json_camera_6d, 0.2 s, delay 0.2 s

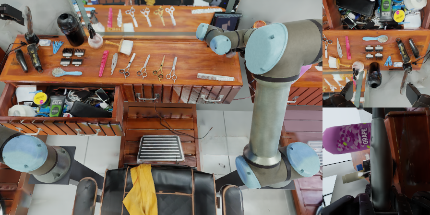R 475 -309 1067, 93 14 34, -37 21 91, 35. L -498 -282 683, 0 -4 100, -100 -4 0, 88. Camera 925, 2 -44 -90
{"right": {"position": [0.475, -0.309, 1.067], "rotation": [-0.052, 0.968, -0.245, -0.367, 0.210, 0.906], "gripper": 0.035}, "left": {"position": [-0.498, -0.282, 0.683], "rotation": [-0.037, 0.998, 0.044, -0.999, -0.036, -0.004], "gripper": 0.088}}

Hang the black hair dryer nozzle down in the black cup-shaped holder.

{"right": {"position": [0.478, -0.306, 1.076], "rotation": [-0.050, 0.968, -0.247, -0.364, 0.213, 0.907], "gripper": 0.000}, "left": {"position": [-0.498, -0.282, 0.683], "rotation": [-0.037, 0.998, 0.044, -0.999, -0.036, -0.004], "gripper": 0.088}}
